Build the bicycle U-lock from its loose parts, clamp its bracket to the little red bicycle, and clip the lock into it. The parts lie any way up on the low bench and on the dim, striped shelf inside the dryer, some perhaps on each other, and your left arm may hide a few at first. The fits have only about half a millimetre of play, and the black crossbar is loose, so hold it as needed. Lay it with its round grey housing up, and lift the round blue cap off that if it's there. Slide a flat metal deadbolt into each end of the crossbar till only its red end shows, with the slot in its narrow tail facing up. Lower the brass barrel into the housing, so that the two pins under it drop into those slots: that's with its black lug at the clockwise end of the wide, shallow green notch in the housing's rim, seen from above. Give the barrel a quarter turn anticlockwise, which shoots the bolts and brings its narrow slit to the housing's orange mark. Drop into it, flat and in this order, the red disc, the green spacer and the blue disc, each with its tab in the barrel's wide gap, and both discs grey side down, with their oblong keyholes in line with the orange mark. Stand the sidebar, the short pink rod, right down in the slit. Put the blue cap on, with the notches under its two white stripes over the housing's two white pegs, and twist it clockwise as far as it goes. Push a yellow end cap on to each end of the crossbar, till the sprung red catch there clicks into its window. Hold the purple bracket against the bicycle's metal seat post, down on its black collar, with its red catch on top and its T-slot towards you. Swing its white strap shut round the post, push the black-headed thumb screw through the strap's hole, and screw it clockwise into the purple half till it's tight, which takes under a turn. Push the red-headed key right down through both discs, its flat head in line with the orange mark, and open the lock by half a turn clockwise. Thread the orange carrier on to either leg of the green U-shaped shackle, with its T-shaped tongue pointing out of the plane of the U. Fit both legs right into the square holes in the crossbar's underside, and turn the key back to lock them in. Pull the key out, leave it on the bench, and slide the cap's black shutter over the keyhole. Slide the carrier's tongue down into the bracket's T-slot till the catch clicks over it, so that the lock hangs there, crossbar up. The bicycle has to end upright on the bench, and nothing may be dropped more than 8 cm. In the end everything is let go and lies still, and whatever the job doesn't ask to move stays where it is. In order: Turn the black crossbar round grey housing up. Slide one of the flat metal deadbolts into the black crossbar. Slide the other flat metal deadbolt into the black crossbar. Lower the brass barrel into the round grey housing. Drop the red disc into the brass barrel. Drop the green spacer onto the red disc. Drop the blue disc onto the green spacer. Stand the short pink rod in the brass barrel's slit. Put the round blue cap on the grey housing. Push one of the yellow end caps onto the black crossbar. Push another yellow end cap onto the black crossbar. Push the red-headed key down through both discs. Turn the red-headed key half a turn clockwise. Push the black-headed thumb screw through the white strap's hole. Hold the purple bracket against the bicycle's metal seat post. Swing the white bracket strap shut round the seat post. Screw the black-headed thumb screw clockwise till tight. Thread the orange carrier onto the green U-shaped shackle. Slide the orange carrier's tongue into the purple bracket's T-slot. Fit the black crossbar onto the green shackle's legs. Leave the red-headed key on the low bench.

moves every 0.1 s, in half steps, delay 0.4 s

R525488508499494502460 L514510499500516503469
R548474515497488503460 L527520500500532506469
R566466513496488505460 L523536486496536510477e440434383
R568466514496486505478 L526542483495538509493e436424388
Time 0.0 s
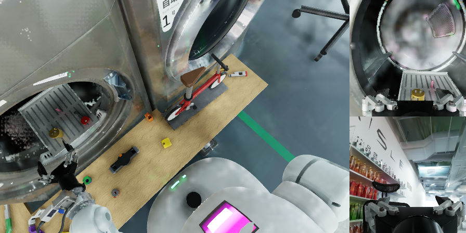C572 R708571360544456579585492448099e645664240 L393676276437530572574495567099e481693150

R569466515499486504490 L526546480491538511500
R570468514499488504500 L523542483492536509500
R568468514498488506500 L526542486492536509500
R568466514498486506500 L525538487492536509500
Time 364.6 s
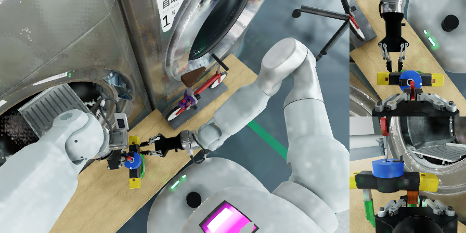C572 R458713282405529486486502599024e585630333 L458676269510599493510492401008e434550200

L501500517e491514511
L501500517e488516511
L502502515
L500502516
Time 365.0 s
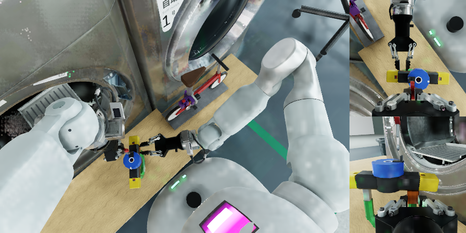C572 R458713282405529486486502599024e585630333 L457672275510599494511493401008e434550201

L501500511
L502500507
hold
hold
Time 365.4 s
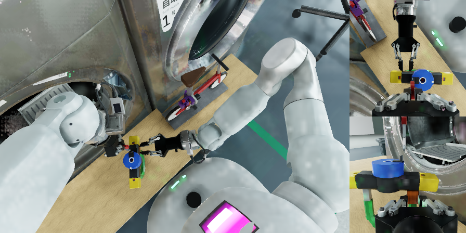C572 R458713282405529486486502599024e585630333 L457672277510599494511493401008e433552203

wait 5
L503510497500504500493
L504522495501506498493
L506522487
L504516477501502498493
L501508474e483508477
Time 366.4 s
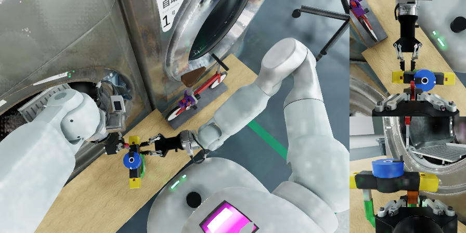C572 R458713282405529486486502599024e585630333 L457672279510599494511493401008e433552205

L501502472e484506473
L503498473
L503498473
L497494492
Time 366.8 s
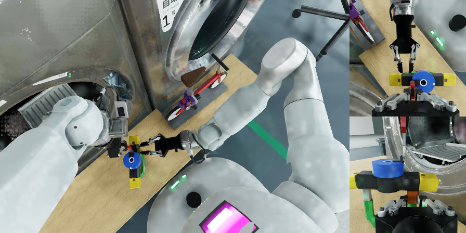C572 R458713282405529486486502599024e585630333 L458676276510599495507495400008e432553204

L493494508
L492472512
L494452510
L494462510
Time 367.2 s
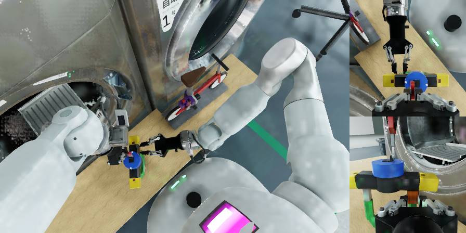C572 R458713282405529486486502599024e585630333 L459676272510599496507495400008e430553199

L495484506
hold
hold
hold
